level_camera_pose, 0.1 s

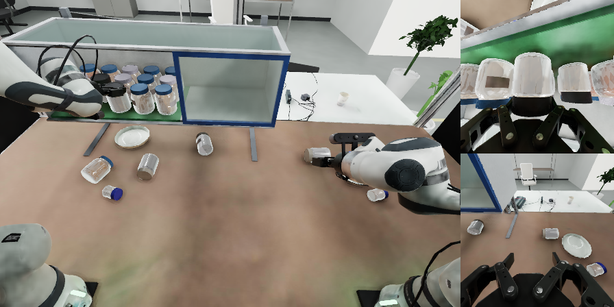R 372 562 543, 2 66 75, 100 -4 1, 88. L -470 471 852, 28 36 89, -96 0 30, 80. Camera 822, 2 71 71, 100 -3 0
R593641386502566575600496501088 L382618463528536589404500530080

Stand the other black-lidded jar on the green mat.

L382620464528536589404500530062
